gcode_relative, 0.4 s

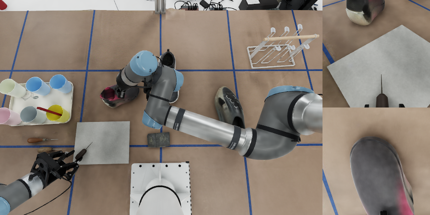R 457 193 107, 8 48 -87, -100 5 -6, 0. L 160 372 54, 48 -38 -79, -62 -79 0, 46. Camera 150 0 859, 27 -1 -96, -1 -100 1

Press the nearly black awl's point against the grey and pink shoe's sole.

T1 G91 G1 X0.0 Y0.0 Z0.0 A0.0 B0.0 C0.0 S0.0
T2 G91 G1 X-0.2 Y0.1 Z-9.7 A0.0 B0.0 C0.0 S45.8
